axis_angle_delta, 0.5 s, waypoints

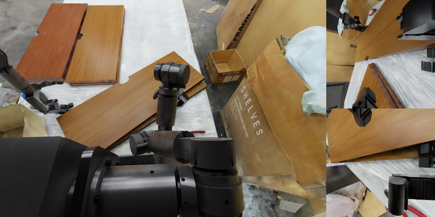R 387 -337 101, -24 73 -64, 24 69 68, 119, tips -61 -29 152, -97 -162 147, -73 -183 144, -6 -90 62. L 446 209 109, 63 -75 -23, -54 -21 -82, 124, tips -61 50 146, -92 187 128, -75 221 118, -11 105 32. Camera 27 -297 758, 44 -4 -90, -4 -100 2

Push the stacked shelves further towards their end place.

right position: 0.7 -0.2 0.1; rotation: 0.16 -0.86 -0.49 1.0; gripper: 12.4; thumb: 0.0 -0.1 0.0; index: 0.0 0.0 0.0; middle: 0.0 0.0 0.0; ring: 0.0 0.0 -0.1
left position: -0.3 -0.5 0.1; rotation: -0.82 0.10 -0.57 0.4; gripper: 12.4; thumb: 0.0 0.0 0.0; index: 0.1 -0.1 0.0; ring: 0.0 0.0 0.0
